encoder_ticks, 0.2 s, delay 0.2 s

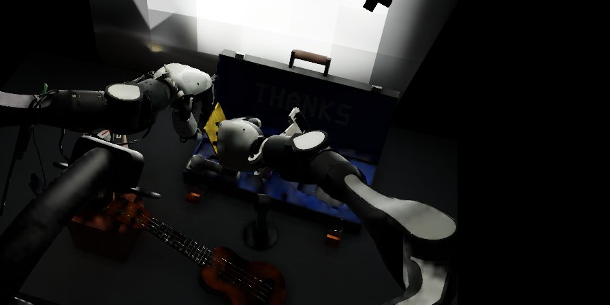R joints -21 -87 92 -104 30 -32, 558 -33 67, 23 -5 -97, 8 100 -3, 18, tips -48 -93 65, -48 -49 69, -30 -74 2, -42 -74 -12, -52 -71 -29. L joints 28 -71 70 82 35 -34, 529 76 124, 1 -38 -92, 100 -3 3, 16, tips 12 -90 76, 12 -47 77, 18 -73 14, 36 -72 6, 55 -70 -2. Camera -148 -204 938, 60 20 -77, 31 -95 0
1805,1063,3091,863,2390,1686,18,-48,-93,65,-48,-49,69,-30,-74,2,-42,-74,-12,-52,-71,-29,2366,1241,2848,2981,2447,1656,16,12,-90,76,12,-47,77,18,-73,14,36,-72,6,55,-70,-2

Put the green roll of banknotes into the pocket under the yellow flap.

1785,1042,3126,906,2400,1642,0,-48,-94,65,-48,-49,69,-30,-74,2,-42,-74,-12,-52,-71,-29,2366,1241,2848,2981,2447,1656,0,12,-90,76,12,-47,77,18,-73,14,36,-72,6,55,-70,-2
